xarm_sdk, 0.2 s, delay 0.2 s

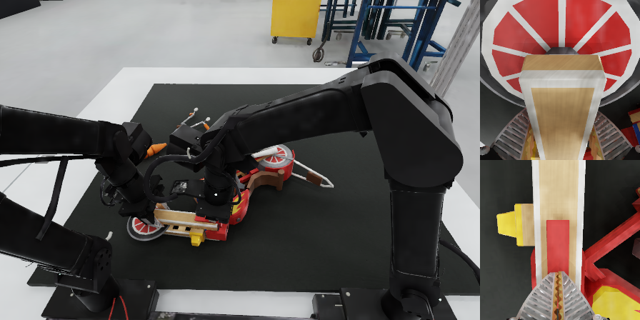R 160 78 87, 10 17 -98, 99 -9 8, 0. L 176 209 61, 2 -32 -95, 99 -10 5, 31. Camera -195 -3 566, 75 4 -66, 4 -100 -1
right.set_servo_cartesian([160.3, 78.1, 87.1, 175.2, -10.5, 85.5])
right.set_gripper_position(0)
left.set_servo_cartesian([175.6, 209.1, 61.1, 176.8, 18.5, 83.1])
left.set_gripper_position(291)

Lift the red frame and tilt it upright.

right.set_servo_cartesian([158.2, 73.7, 57.4, 175.9, -8.5, 85.2])
right.set_gripper_position(5)
left.set_servo_cartesian([166.1, 182.5, 71.1, 177.6, 26.6, 81.5])
left.set_gripper_position(0)
